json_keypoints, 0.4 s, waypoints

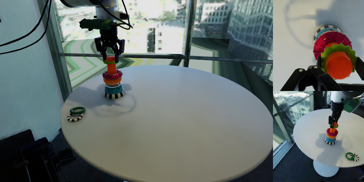R 570 219 175, -2 -1 -100, -43 90 0, 62. Camera 203 -435 410, 54 70 -47, 78 -62 -2
{"arm": {"points": [572.9, 219.8, 295.4, 587.8, 181.9, 175.3, 552.5, 256.0, 175.6]}}

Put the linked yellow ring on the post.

{"arm": {"points": [574.8, 222.7, 273.4, 583.6, 203.6, 153.4, 565.4, 241.7, 153.4]}}
